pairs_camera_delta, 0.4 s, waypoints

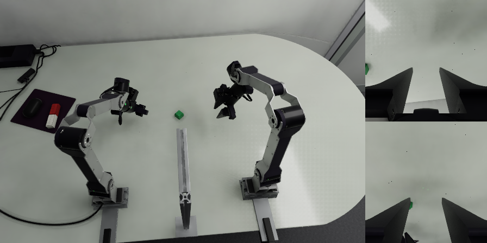R 151 -41 962, -40 52 76, 14 85 -51, 48. L -210 -59 1026, 19 5 98, -92 -33 19, 48. Camera 913, -2 -51 -86

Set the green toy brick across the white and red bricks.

R: position x=+0 y=+0 z=+0 rotation rx=+0.1 ry=+0.0 rz=-0.1 grip=+1 | L: position x=+169 y=+7 z=+5 rotation rx=-16.2 ry=+0.4 rz=+19.0 grip=+1
